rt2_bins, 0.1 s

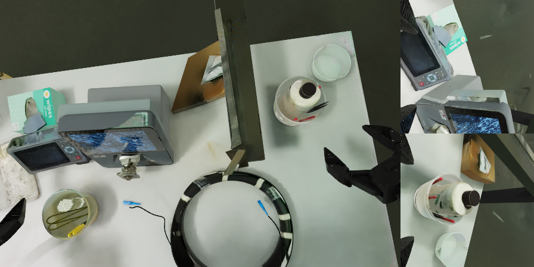R 375 -262 172, 66 39 -65, 49 -87 -3, 92. L 263 454 209, 76 -29 -59, -36 -93 0, 92. Camera 284 -1 840, 14 7 -99, 0 -100 -7

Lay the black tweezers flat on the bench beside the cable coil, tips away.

0 135 123 123 138 116 140 0 128 128 128 128 128 128 0
